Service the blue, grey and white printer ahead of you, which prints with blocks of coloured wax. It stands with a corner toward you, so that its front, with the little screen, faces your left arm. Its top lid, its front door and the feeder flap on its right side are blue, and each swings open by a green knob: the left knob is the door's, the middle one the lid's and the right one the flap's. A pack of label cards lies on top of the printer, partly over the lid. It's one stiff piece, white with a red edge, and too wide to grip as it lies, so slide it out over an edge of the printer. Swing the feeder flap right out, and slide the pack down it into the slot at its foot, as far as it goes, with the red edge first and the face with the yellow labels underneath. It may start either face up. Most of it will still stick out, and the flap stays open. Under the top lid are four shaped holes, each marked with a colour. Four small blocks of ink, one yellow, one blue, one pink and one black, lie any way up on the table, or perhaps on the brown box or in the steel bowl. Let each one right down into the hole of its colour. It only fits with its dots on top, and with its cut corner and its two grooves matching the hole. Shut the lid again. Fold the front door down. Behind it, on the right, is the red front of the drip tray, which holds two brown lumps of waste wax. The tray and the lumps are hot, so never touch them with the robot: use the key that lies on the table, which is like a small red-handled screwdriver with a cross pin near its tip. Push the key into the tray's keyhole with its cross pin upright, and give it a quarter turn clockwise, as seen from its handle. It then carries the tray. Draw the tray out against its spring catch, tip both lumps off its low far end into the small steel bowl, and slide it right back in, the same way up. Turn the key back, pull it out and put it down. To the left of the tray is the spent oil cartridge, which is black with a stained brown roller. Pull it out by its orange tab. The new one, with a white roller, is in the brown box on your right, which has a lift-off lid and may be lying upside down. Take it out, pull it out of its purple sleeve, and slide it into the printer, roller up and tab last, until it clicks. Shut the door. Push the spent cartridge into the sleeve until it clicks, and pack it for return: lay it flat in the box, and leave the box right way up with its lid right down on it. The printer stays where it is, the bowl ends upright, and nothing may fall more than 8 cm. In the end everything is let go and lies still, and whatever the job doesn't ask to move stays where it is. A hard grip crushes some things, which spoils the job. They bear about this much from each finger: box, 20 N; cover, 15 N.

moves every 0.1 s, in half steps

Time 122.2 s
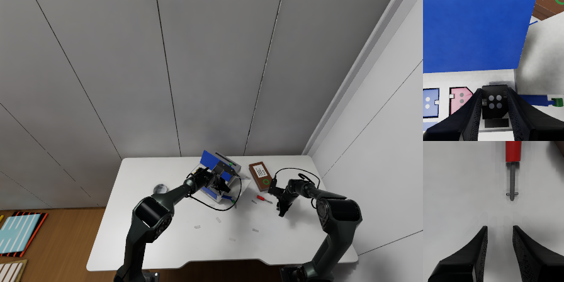C549 R589741351496600502544500590030 L512716371531585542579502438028

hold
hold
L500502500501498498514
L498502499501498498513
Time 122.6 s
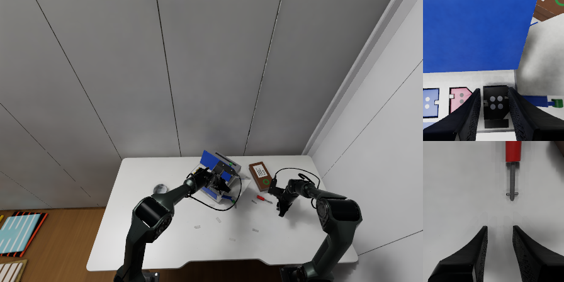C549 R589741351496600502544500590030 L512716372532585543579501439035

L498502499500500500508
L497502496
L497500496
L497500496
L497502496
